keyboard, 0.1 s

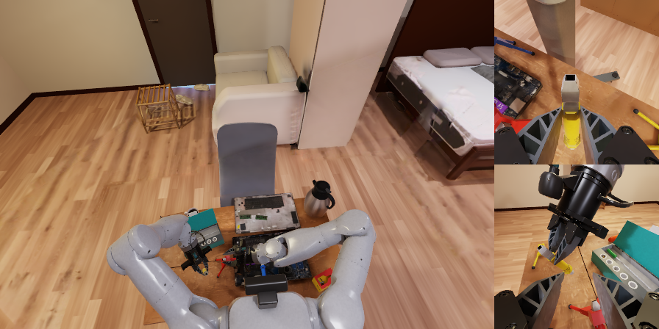R -133 1024 353, -89 45 8, 9 0 100, 31. L -226 1085 315, 36 82 -45, -79 1 -61, 18. Camera 1251, -3 75 66, 100 3 0

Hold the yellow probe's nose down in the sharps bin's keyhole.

L> d2 r6 w3 k2 q3 l1 x18
